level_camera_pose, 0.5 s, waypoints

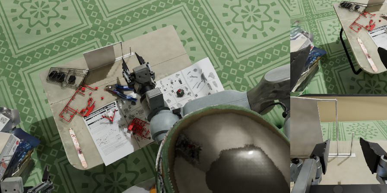R -51 1087 517, -37 26 89, 92 0 39, 44. L -312 984 141, -5 60 80, 100 -3 8, 92. Camera 1160, 0 94 33, 100 0 0
R487772379463526589592500539044 L422746285495560580600497508092

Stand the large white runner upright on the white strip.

R490769374463527589592500538045
